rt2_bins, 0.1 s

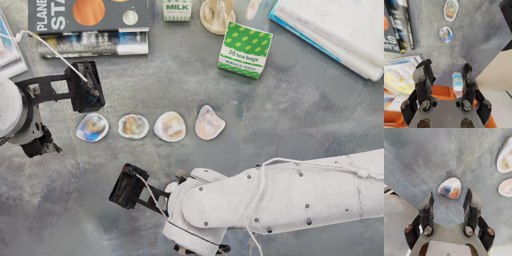R 224 26 26, 7 16 -98, 90 -43 0, 75. L 346 231 169, 3 -10 -99, -97 -26 0, 68. Camera 222 6 913, 15 0 -99, -3 -100 0

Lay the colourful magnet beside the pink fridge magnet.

0 127 128 127 128 128 128 98 128 128 128 128 128 128 108
